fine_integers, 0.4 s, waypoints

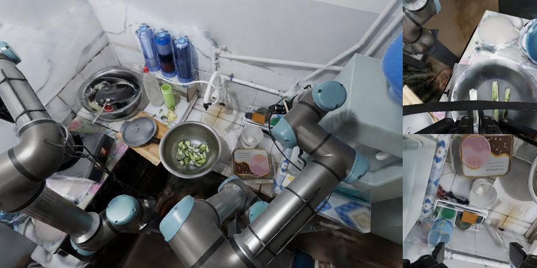R 370 -350 426, 47 -1 -88, 1 100 0, 88. L 296 724 365, -23 -29 -93, -11 95 -28, 8. Camera -114 -50 1077, 49 3 -87, 6 -100 -1
37034,-35015,42620,182,26550,-42,8752,29552,72358,36526,1121,-28567,4233,805

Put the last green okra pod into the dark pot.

37035,-35015,42620,181,26550,-42,8760,27532,72140,19757,1142,-28643,4177,851
